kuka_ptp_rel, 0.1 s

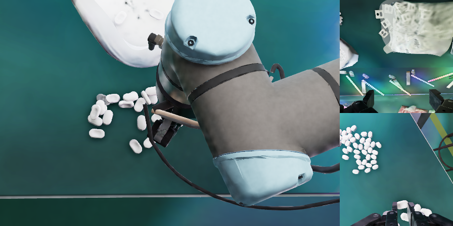R joints 112 -87 135 -139 -90 -36, 304 -36 31, 0 0 -100, -85 52 0, 20. L joints 72 -126 112 -102 -82 -17, 371 362 418, 47 0 -88, -1 100 0, 87. Camera 96 41 790, 27 -8 -96, 0 -100 9

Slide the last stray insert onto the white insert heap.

R: PTP_REL {A1 0.68, A2 0.32, A3 -0.44, A4 0.13, A5 0.00, A6 0.68}
R: GRIP(0.0)
L: GRIP(87.3)
